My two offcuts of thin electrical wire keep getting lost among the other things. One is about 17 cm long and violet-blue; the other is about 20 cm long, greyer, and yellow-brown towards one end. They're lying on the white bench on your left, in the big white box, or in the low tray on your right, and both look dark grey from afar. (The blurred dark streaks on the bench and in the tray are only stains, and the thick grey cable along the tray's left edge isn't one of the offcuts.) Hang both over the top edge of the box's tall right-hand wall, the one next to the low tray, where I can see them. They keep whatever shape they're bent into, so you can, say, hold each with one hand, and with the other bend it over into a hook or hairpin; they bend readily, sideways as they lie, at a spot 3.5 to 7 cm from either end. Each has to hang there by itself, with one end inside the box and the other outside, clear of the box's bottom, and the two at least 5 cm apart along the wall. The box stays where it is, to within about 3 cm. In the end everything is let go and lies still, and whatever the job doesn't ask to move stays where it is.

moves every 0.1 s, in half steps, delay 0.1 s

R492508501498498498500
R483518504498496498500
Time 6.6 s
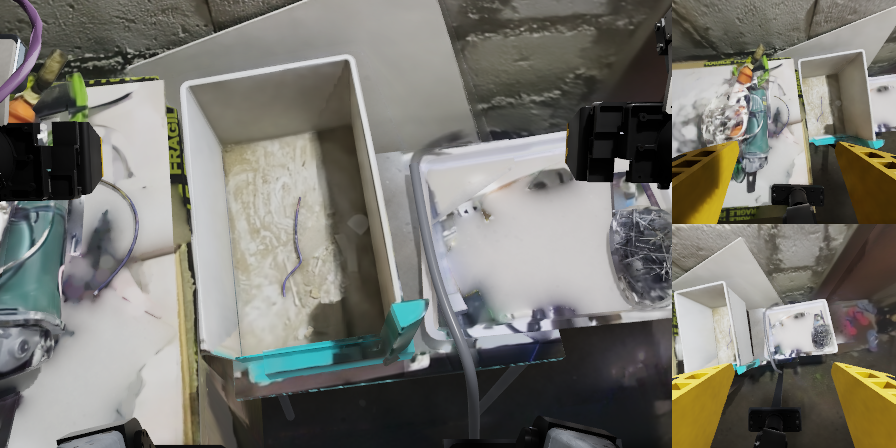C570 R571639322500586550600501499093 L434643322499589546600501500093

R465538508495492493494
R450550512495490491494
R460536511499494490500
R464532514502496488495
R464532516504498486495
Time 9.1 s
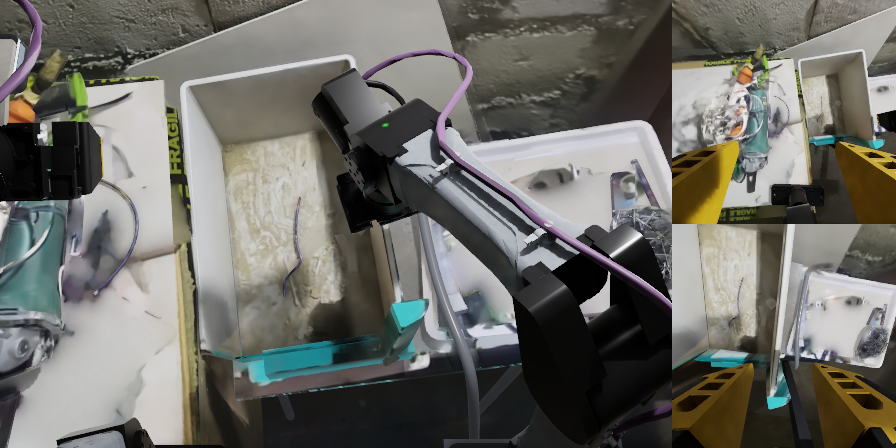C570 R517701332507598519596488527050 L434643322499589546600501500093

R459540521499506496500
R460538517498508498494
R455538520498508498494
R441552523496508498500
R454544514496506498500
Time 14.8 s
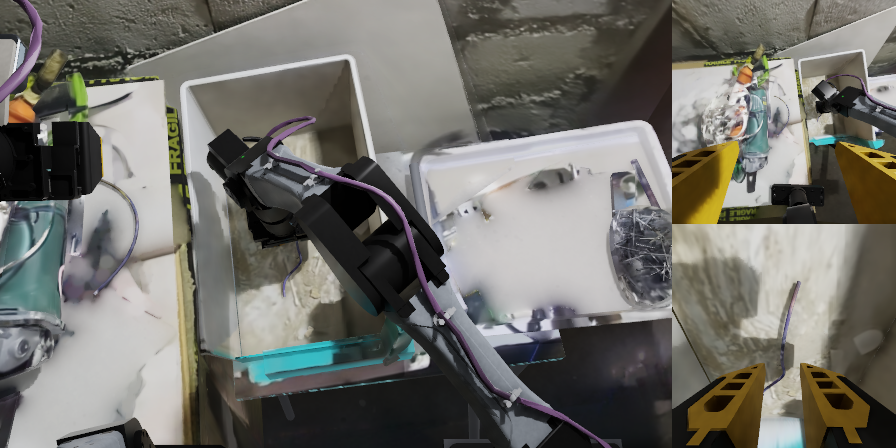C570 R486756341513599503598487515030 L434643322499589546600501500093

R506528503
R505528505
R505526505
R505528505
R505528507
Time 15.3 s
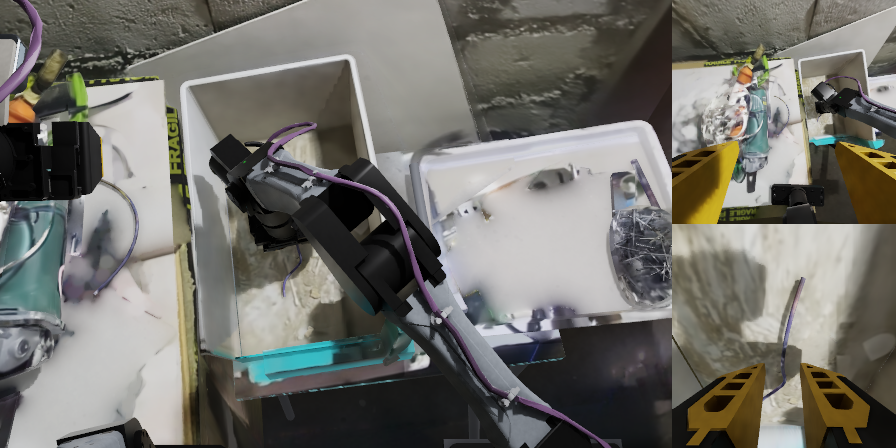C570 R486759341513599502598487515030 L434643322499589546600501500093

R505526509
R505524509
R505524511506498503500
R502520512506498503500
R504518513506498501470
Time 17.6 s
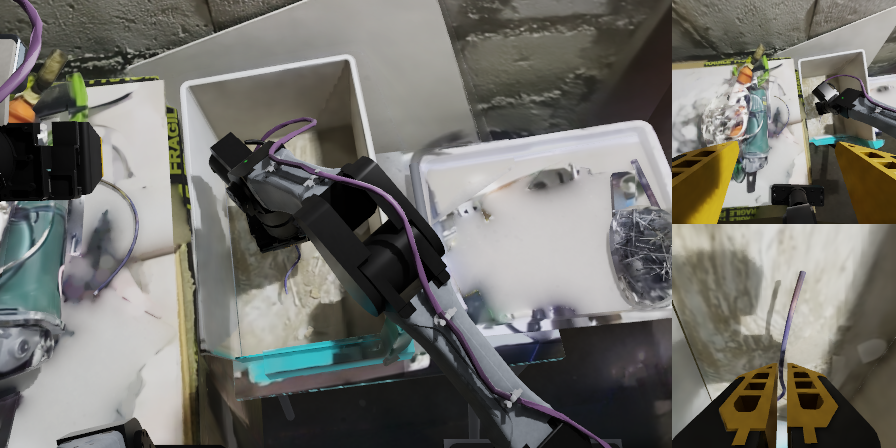C570 R485753341509599505595490530005 L434643322499589546600501500093

R503392523504448515496
R501398526506446515496
R496398528508444517496
R492394529510444519496
R490390531512444520496
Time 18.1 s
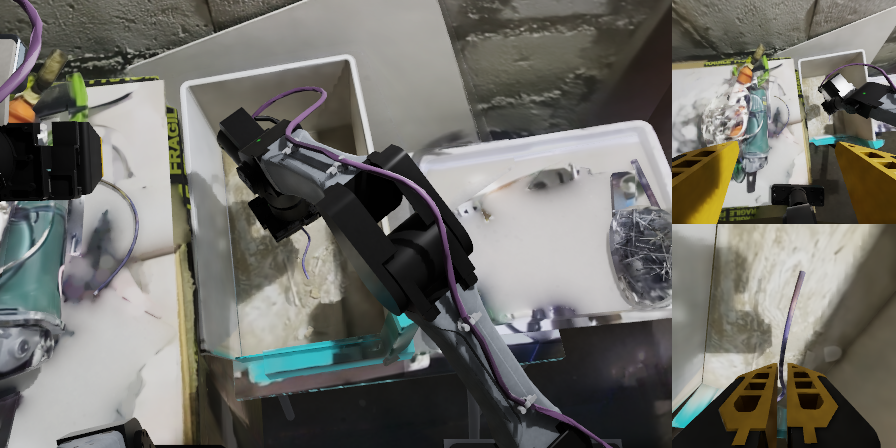C570 R488742343504600506581493558005 L434643322499589546600501500093

R490390533513444522496
R490390533516444520496
R492392531518444520496
R492392529518442520496
R492392527518442518496
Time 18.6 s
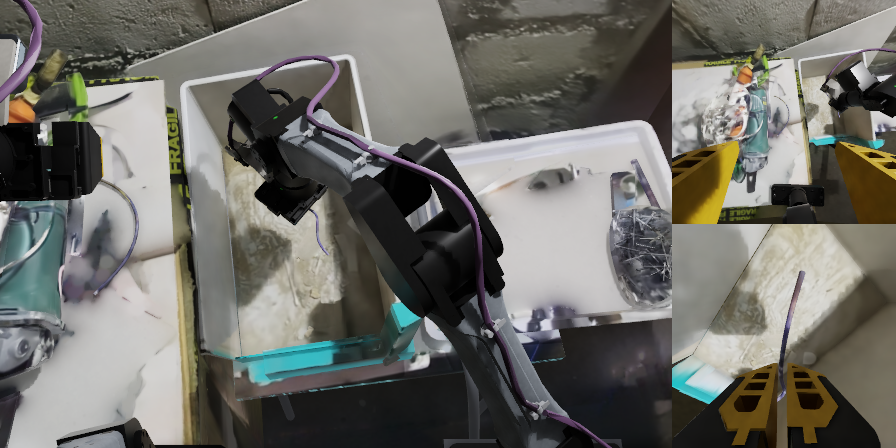C570 R489732347496600509562495578005 L434643322499589546600501500093

R490390529520442519496
R492390527522442519496
R493390525522442519496
R495390526522442517496
R495390526524444517496
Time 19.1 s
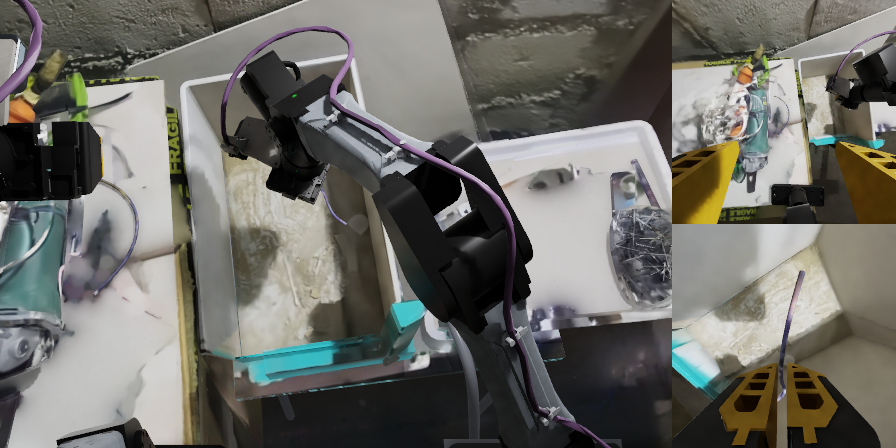C570 R489722351487598513534492594005 L434643322499589546600501500093

R493388523524442517496
R493384521526442517496
R493384521526446517496
R493386521526450515496
R492398517522460515496
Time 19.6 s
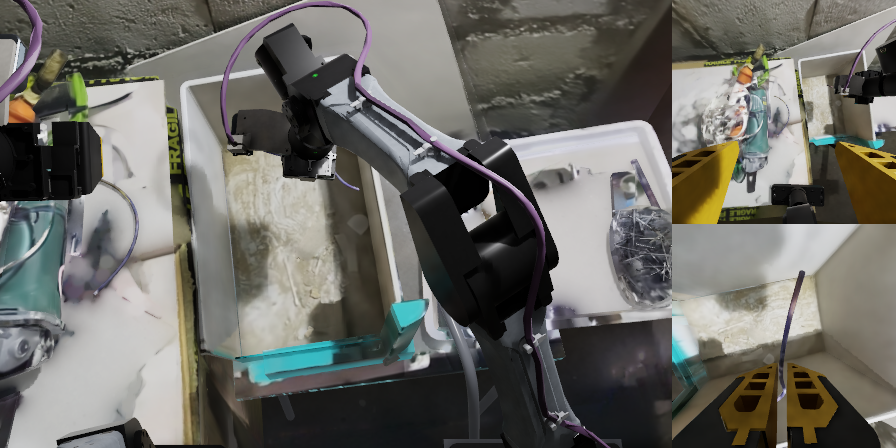C570 R490713354479596516504484599005 L434643322499589546600501500093

R490406515518468514496
R489412511516478514496
R489416509514486514496
R491420509512492514496
R491420509510494515496
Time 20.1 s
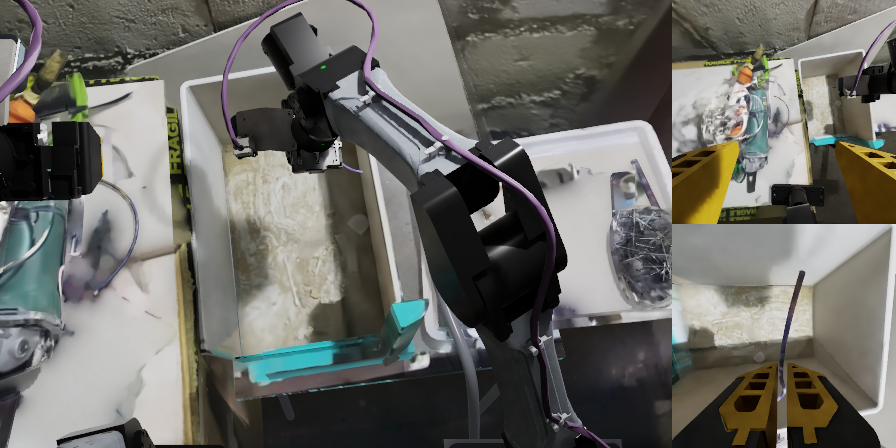C570 R490710355476596517489480597005 L434643322499589546600501500093

R491422507510496515496
R491422509510496515496
R493426509510498513496
R493444507509498509496
R496472501503500504496
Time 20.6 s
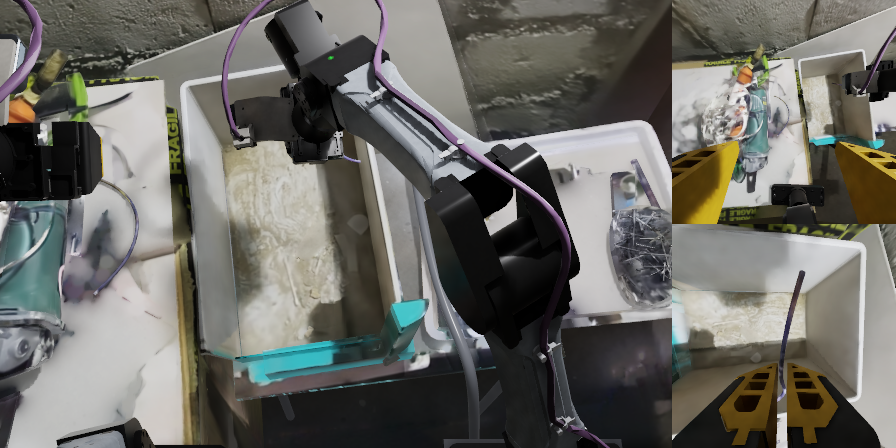C570 R489702356470593520489476596005 L434643322499589546600501500093

hold
R501512496
R500512498
R500510500
R500510500
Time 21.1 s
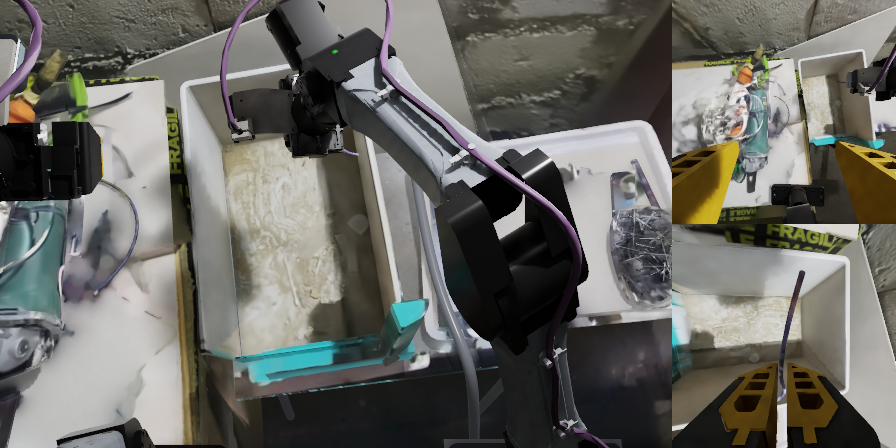C570 R489699356469593520489475596005 L434643322499589546600501500093

R500510500
R500510500
R500510500
R500510500
R500510500
R500510500
R500510500
R500508500
R500508500
R500508500
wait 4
R500498500499498508496
R500496500498496514496
R496494498496492530496
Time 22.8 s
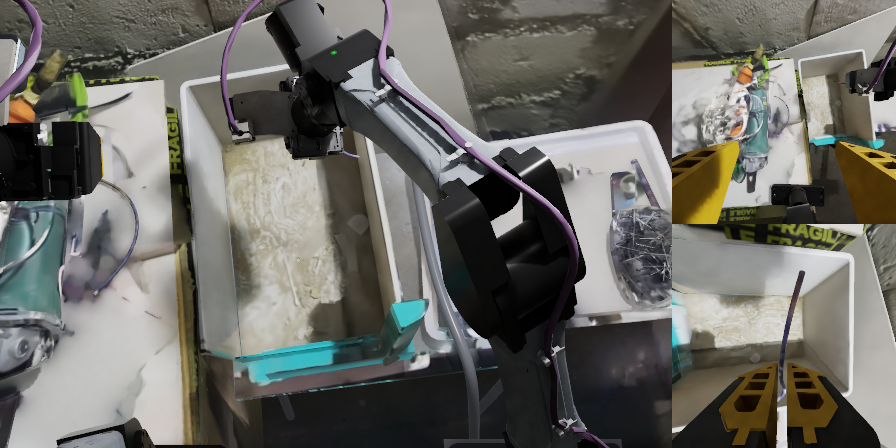C570 R489700356468593519489476597005 L434643322499589546600501500093

R496492498494488544496
R494486497495484554496
R486466500500480561496
R476450501506478565496
R472442498508476567496
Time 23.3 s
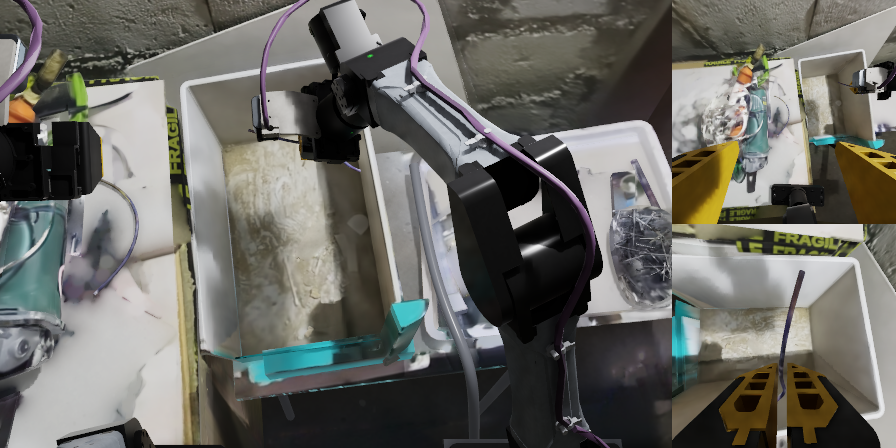C570 R491705356450586510492484598005 L434643322499589546600501500093

R478450497508478562496
R486460500511480556496
R500488502511484542496
R510512503512486530496
R518526504512488520496
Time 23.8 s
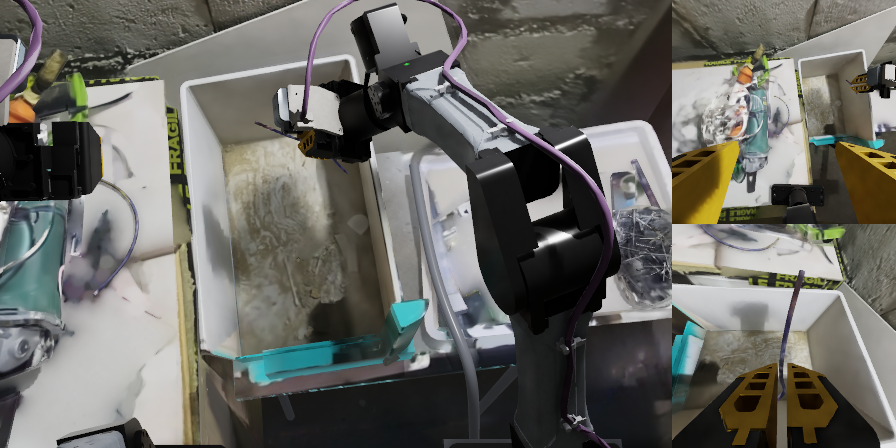C570 R491704356427568505490482598005 L434643322499589546600501500093

R524538503509490511496
R532530500507492507496
R539514497506494503496
R543500495506494501496
R545496494504494499496
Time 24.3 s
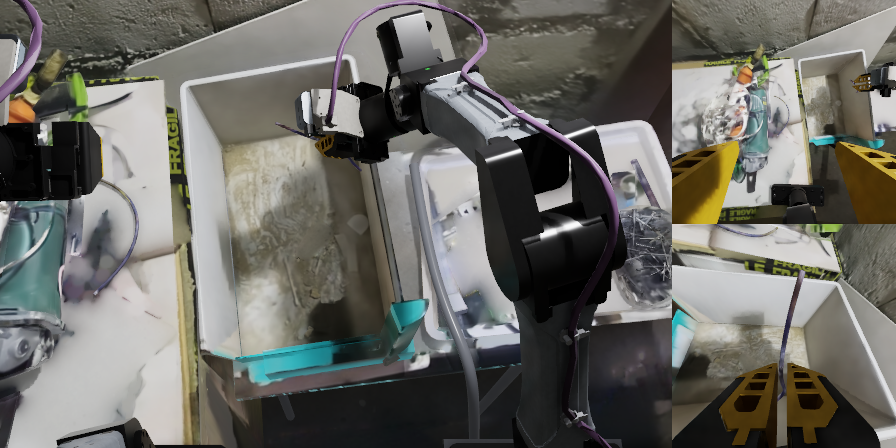C570 R497708359427567507490479597005 L434643322499589546600501500093

R542494489503496494496
R538490487503498488496
R528490487505502474496
R519488490509506463496
R513482494512510453496
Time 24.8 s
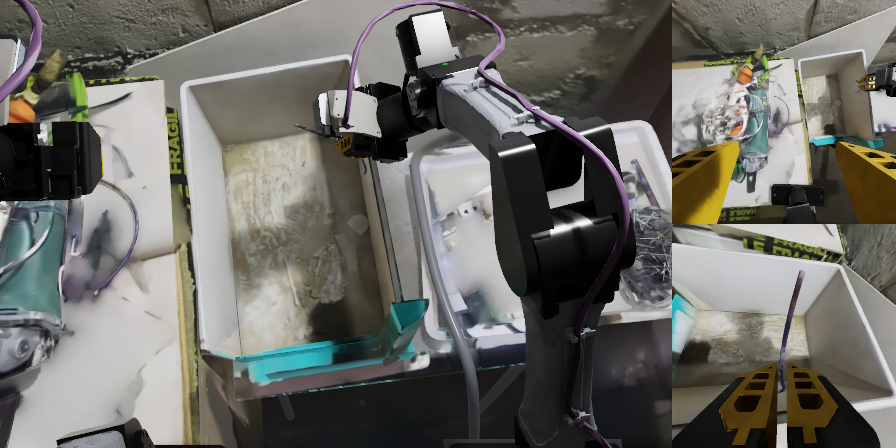C570 R504712359434575509490480597005 L434643322499589546600501500093

R504472497515510447496
R500466500517512446496
R505464505517516446496
R513466506517518446496
R517466506517520444496
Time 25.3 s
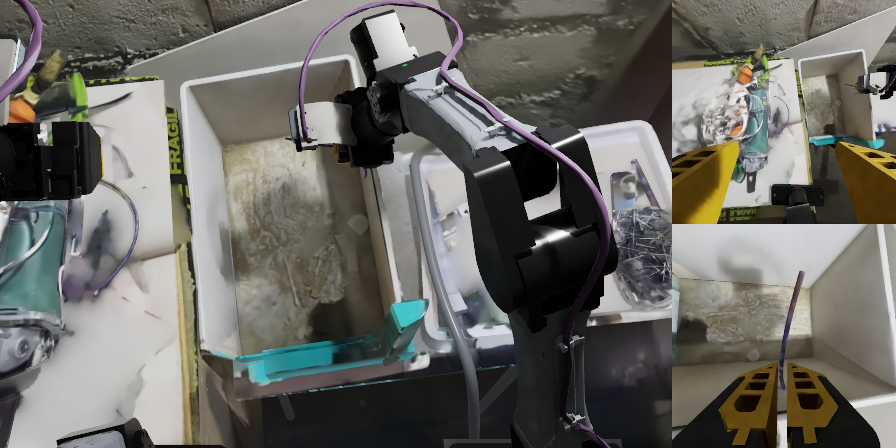C570 R503713359459590515487479597005 L434643322499589546600501500093

R519468506515520443496
R522472505515520443496
R526484501512520441496
R531500496508520438496
R535514492504520436496
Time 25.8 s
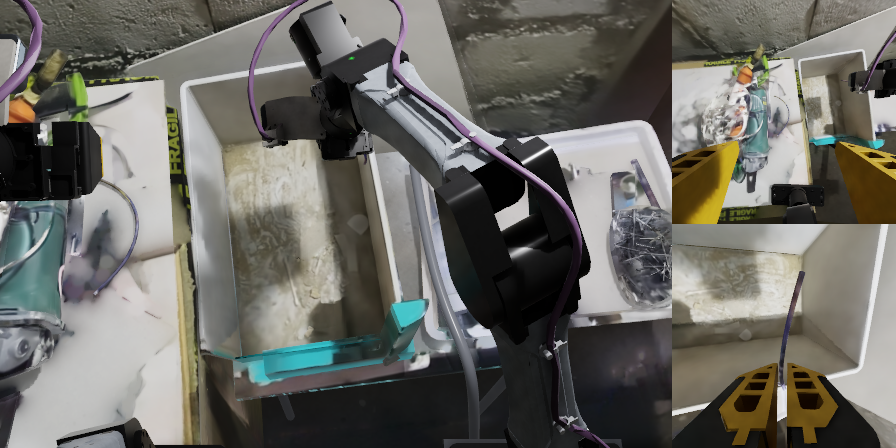C570 R502708361490596527489472595005 L434643322499589546600501500093

R538514489504520436496
R540506489506520434496
R539500491508520435496
R540494489508518437496
R542490487506518438496
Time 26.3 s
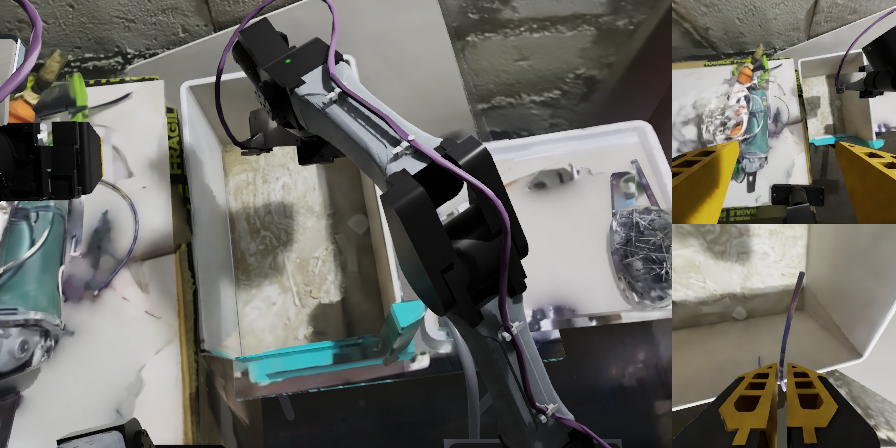C570 R502711362527591531490471595005 L434643322499589546600501500093

R548470484504514450496
R550454484501510462496
R555438483500506472496
R548432488499502480496
R556436489498500484496
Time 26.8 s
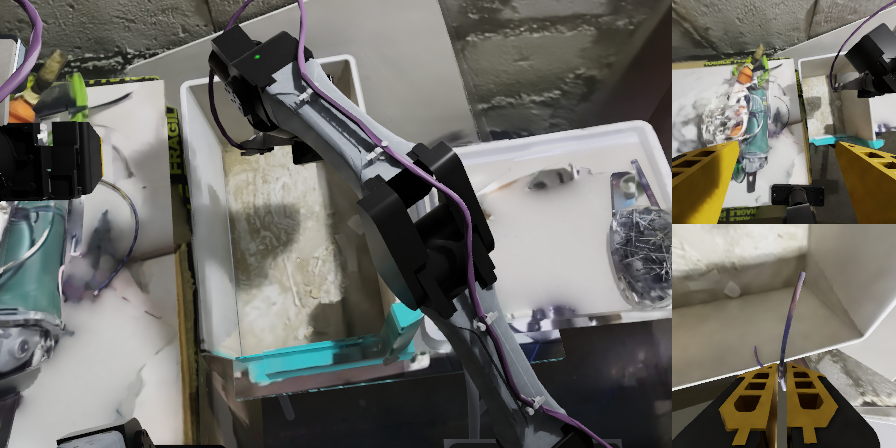C570 R506707362543585530491471595005 L434643322499589546600501500093

R561432494500500488496
R561432498503500490496
R559434497503498490496
R549444496501496490496
R535456494501496490496
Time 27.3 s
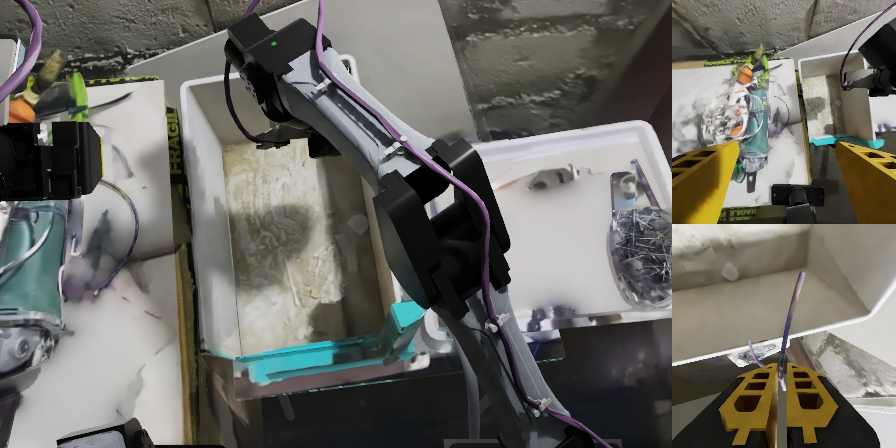C570 R512702362546584528492472596005 L434643322499589546600501500093

R527462493501496490496
R527464493501496490496
R527464493501496492496
R527464493501496492496
R525464493501498492496
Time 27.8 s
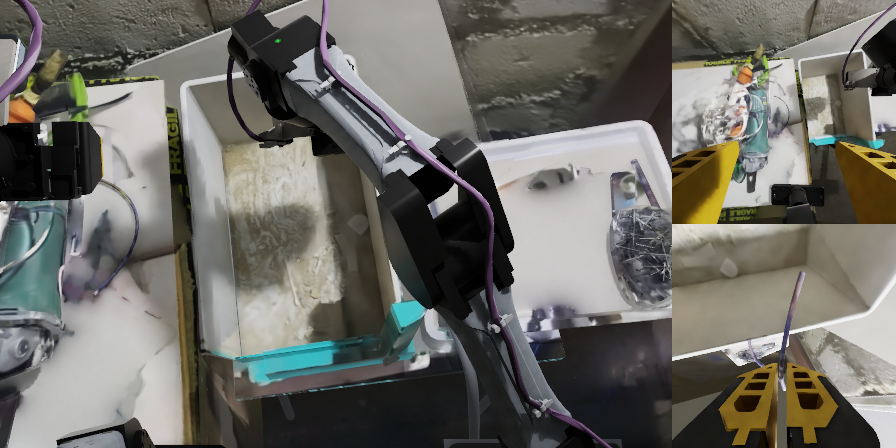C570 R513702361547584528491473596005 L434643322499589546600501500093

R521464497503498494496
R514472498
R511488495
R507502495
R502508496
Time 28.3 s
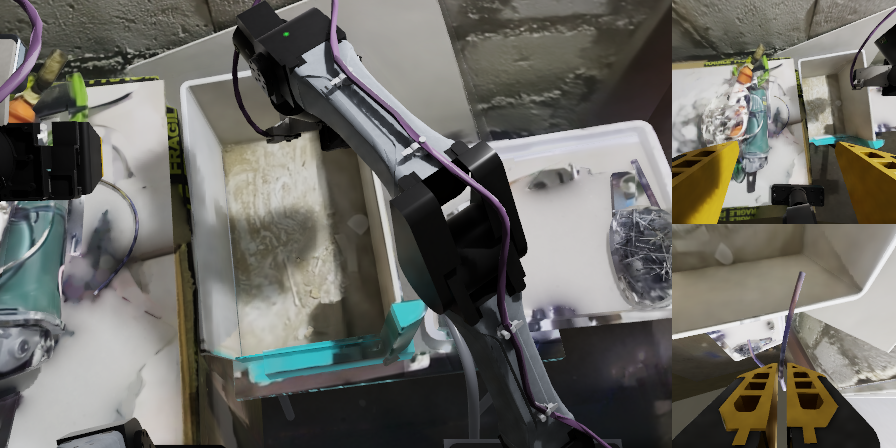C570 R516696361548582531489471595005 L434643322499589546600501500093

R500506498
R498504500
R498506502
R498506502
R498504502
R498504502
R498504502
R498504502
R498504502
R498504502
R498504502
R498504502
R498504502
R498504502
R496514503
R493524507
R489542511
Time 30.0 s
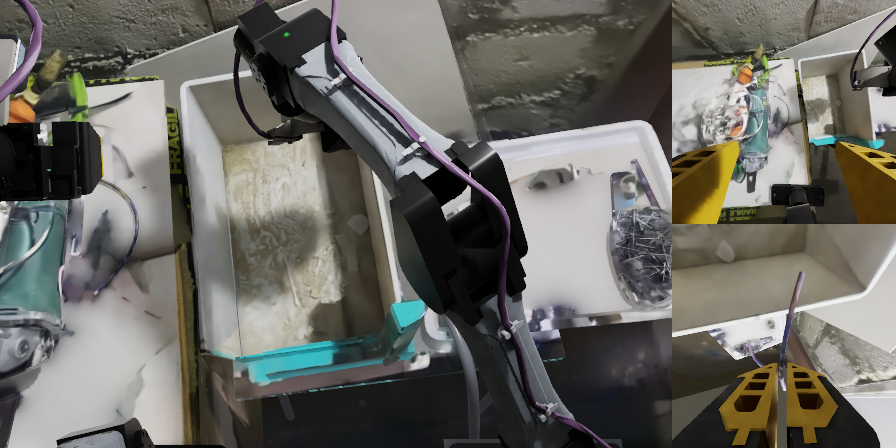C570 R516696361548582530489472595005 L434643322499589546600501500093

R484554512
R484546512
R481540510
R479534509507502505496
R477534505507502505496
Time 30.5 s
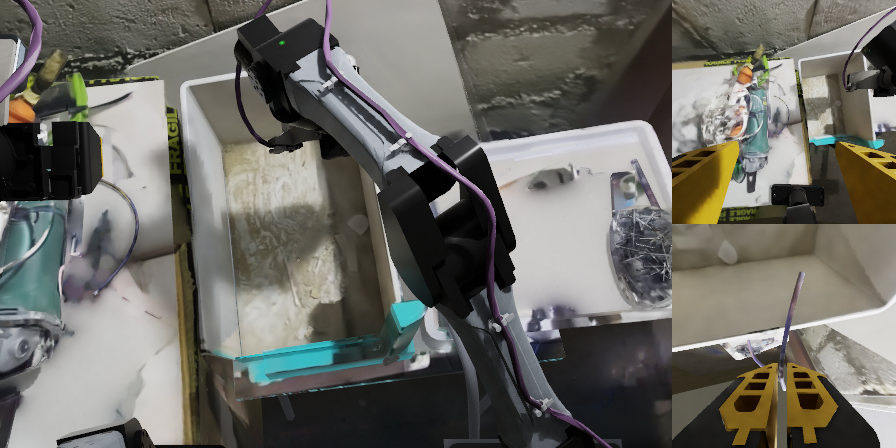C570 R516702362550582528488475596005 L434643322499589546600501500093

R480540501506502503496
R484540500
R482542496
R483542494
R481544492
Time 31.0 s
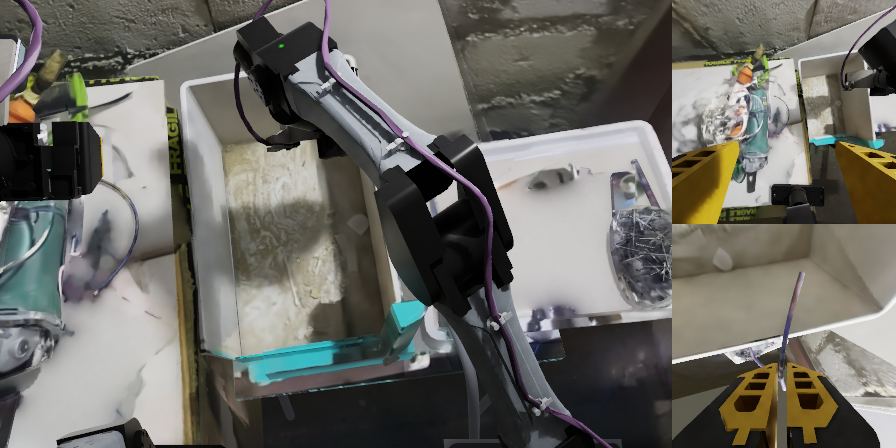C570 R515705363549582529490473596005 L434643322499589546600501500093

R481542492
R481536492
R483532492
R485528492502498500532
R485528492502498500532
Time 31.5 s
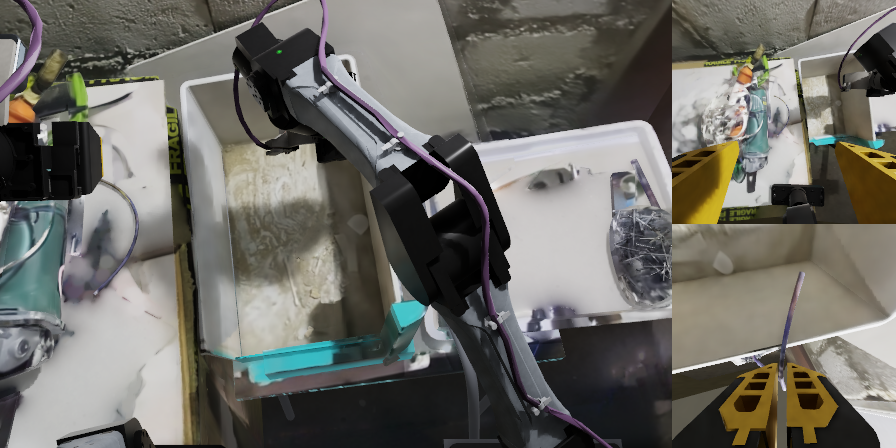C570 R514707362549582529490472596009 L434643322499589546600501500093

R485524494502498500522
R485522494
R487518494
R492514497
R498508502
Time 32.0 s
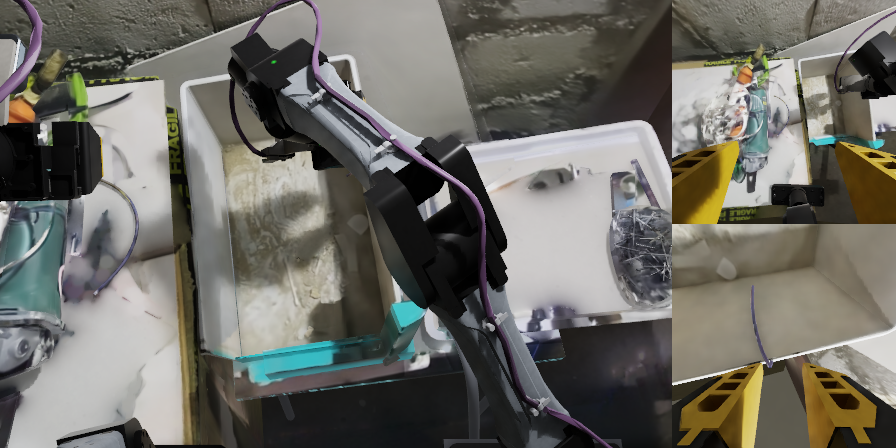C570 R512710361549582530489472595035 L434643322499589546600501500093

hold
hold
hold
R502496500
R502498500
R502496500
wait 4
R498488498 L500510502498500500500
R497480496 L502520502496500499500
R495458489500502502500 L501550508488498500486
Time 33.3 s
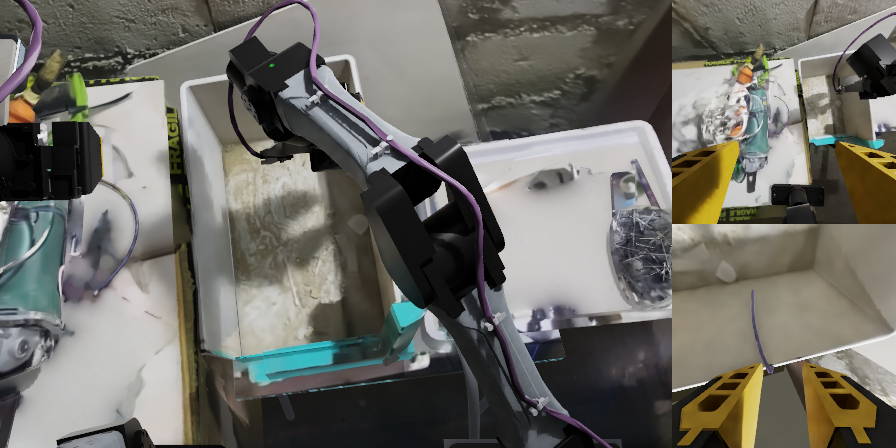C570 R512711361549582530489472595035 L434644321499589545600501500093

R496438483501504504500 L500572512484498502486
R507430475503506508500 L502586518480496501479
R520424468506510513500 L499592524480494501486
R526418467510512517500 L497584524483494504492
R541420467515516524500 L497582524483492504485
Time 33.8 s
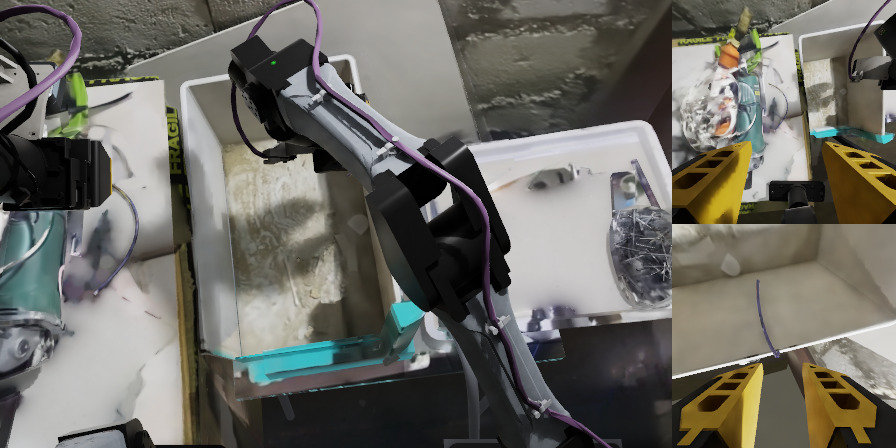C570 R515705357550582528493471596035 L435660323500595531600500500067

R548434470516520530500 L497582524483492504486
R556448475518522535500 L497580522483492504492
R555454483520524537500 L497586520481492504488
R550456484523524539500 L500588518481492506488
R542458485523522539500 L500584518481494506494
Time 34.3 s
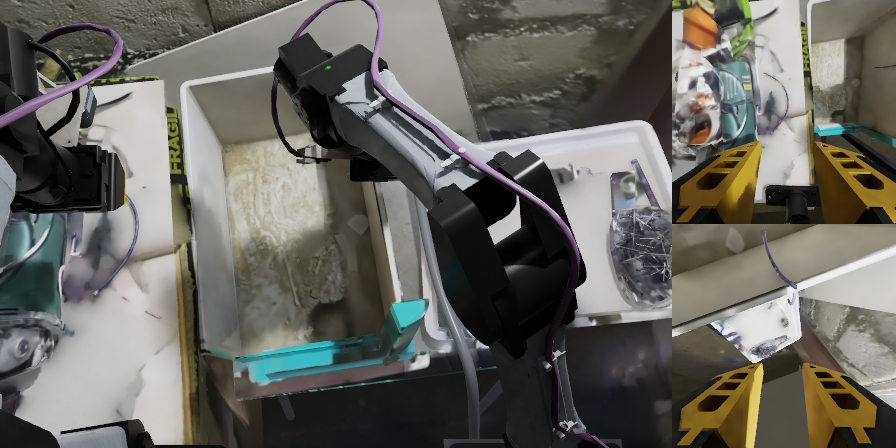C570 R528699350545585526509466594035 L435676326499598519600501502042

R542456485523522541500 L498586516483494506494
R542456487523524541500 L496588514483492504495
R538460489521522539500 L497582512485494504500
R544460485523526541500 L497582510489494505500
R549460480523528543500 L497580508491496505500
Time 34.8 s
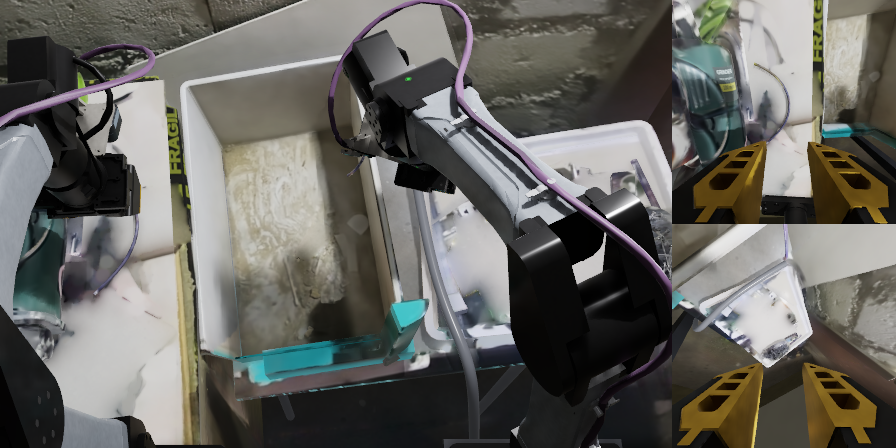C570 R541695344536589527529462588035 L435692328498600508600502504037

R536464486520522537500 L498560504496496503500
R536460486522524537500 L495546505496496503500
R538462485521526539500 L496536503
R530470484518520535500 L496528499
R538464485520526537500 L497524494496498503500
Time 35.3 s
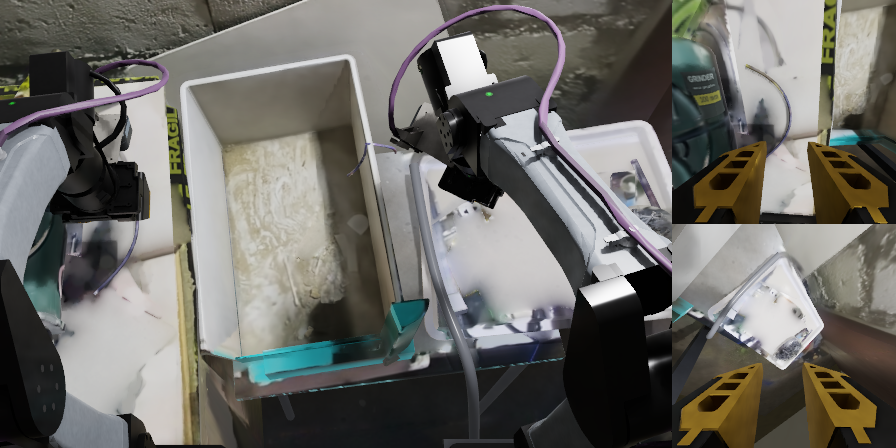C570 R552692339529592526548463579035 L435700330497600508600502504037

R538464485521526539500 L497516492496498503500
R549464478521532543500 L497514490494498503500
R555458477523536543500 L498512488494498503500
R547458480523536543500 L498512488494498503500
R543462477519534543500 L500512488494498503500
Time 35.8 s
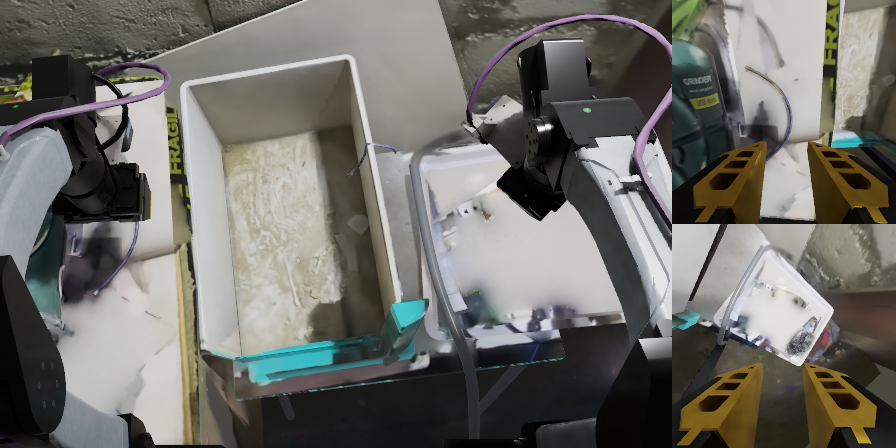C570 R566688333519595526571468563035 L435701330497600508600503504037

R520472484516522534500 L501508492494498501500
R514474482512520532500 L501504496
R511476479512518530500
R515474478512518530500
R508474483511514524500
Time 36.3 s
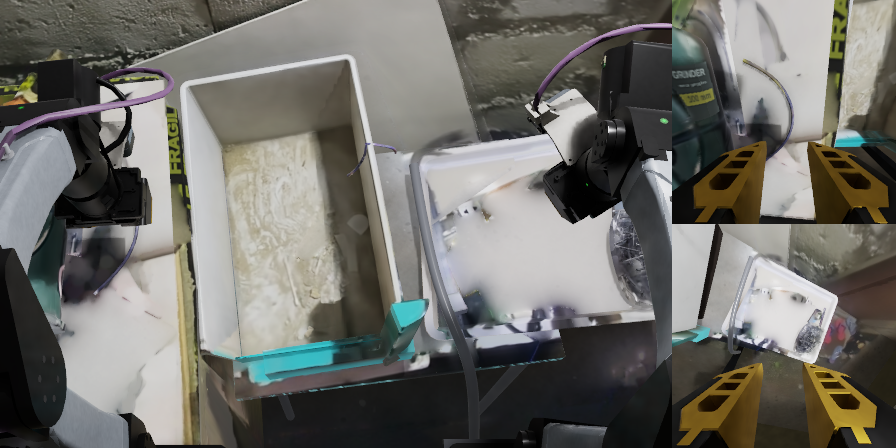C570 R576685331511595528586477546035 L435703329496600506600504505037

R500474486511510522500
R498476488512508520500
R503472488512510520500
R501470490512508518500
R499470492512508518500
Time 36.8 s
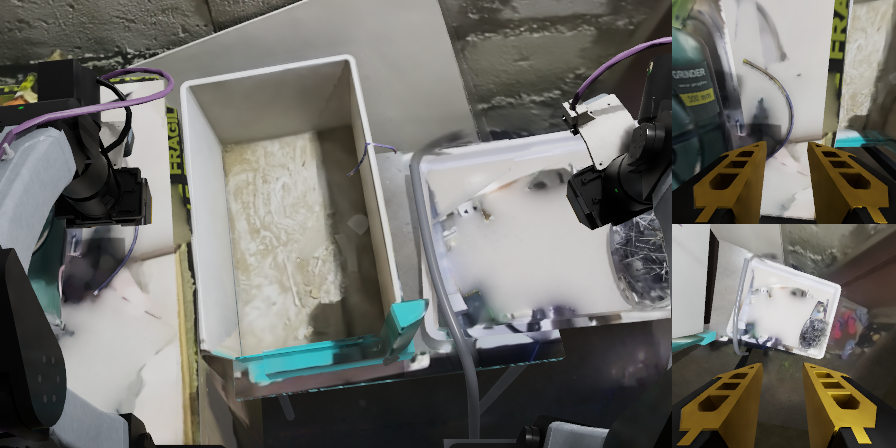C570 R580685328507596527592484537035 L435703329496600506600504505037

R494468497514504516500
R496466499514504514500
R498464500516506514500
R496464501517504512500
R493462505517502510500
